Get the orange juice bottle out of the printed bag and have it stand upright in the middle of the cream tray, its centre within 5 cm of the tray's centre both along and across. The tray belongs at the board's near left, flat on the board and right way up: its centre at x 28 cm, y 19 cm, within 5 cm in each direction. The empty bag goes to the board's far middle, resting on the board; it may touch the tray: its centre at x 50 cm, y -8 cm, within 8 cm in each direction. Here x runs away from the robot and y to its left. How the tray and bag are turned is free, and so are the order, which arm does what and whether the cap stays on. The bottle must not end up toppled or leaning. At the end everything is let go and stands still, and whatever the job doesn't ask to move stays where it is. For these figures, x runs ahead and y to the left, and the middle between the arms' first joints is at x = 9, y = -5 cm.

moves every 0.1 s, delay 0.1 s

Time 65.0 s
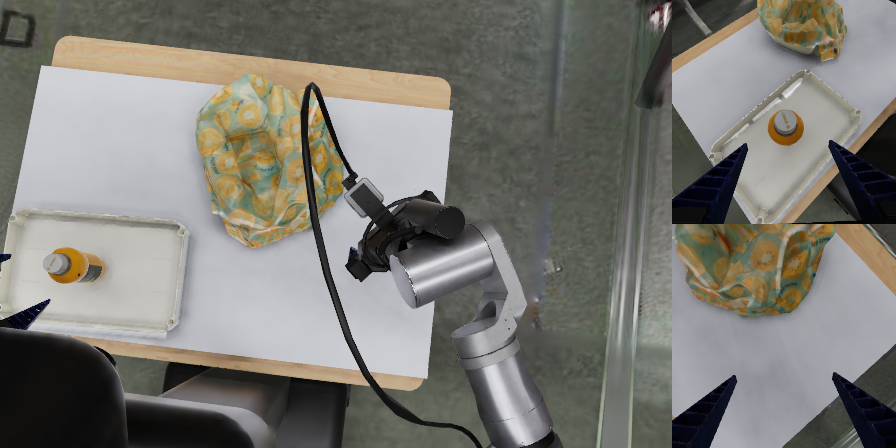C582 R516729279472591531573499568104e552659198 L385712257550573547569499428092e326608192

hold
hold
hold
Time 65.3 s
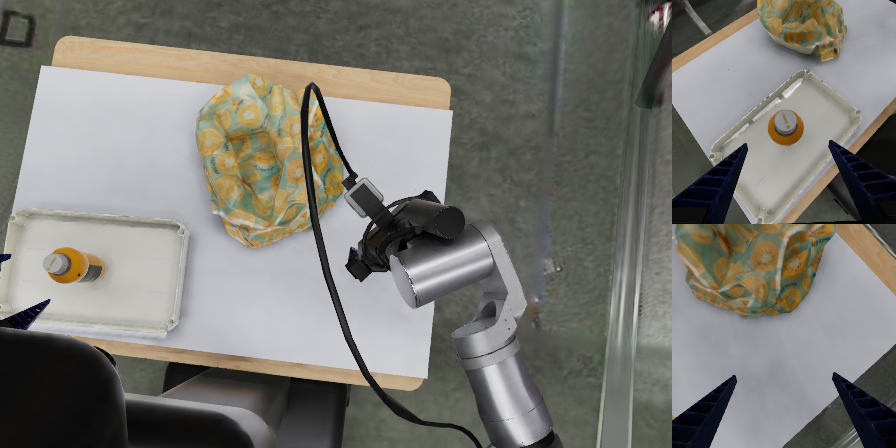C582 R516729279472591531573499568104e552659198 L385712257550573547569499428092e326608192

done
